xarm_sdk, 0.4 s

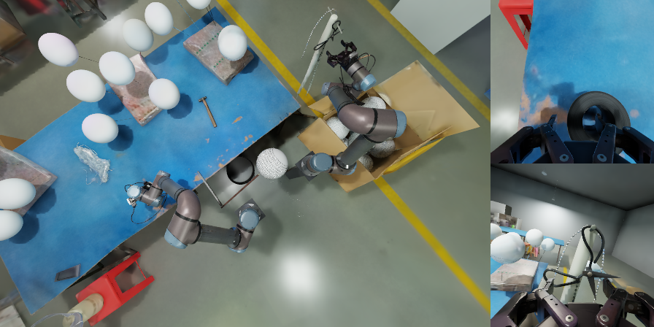R 488 -724 459, 98 -14 -16, -10 -96 25, 87. L 549 802 89, 2 28 -96, 100 -9 0, 69. Camera 134 157 1486, 12 -5 -99, -61 -79 -4
right.set_servo_cartesian([488.0, -724.3, 458.8, 121.9, -72.9, 50.9])
right.set_gripper_position(846)
left.set_servo_cartesian([548.6, 801.9, 89.0, -180.0, -16.2, 84.9])
left.set_gripper_position(665)

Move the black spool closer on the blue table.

right.set_servo_cartesian([488.0, -724.2, 458.8, 121.6, -72.8, 51.1])
right.set_gripper_position(850)
left.set_servo_cartesian([547.5, 802.0, 66.1, -180.0, -16.0, 85.0])
left.set_gripper_position(662)
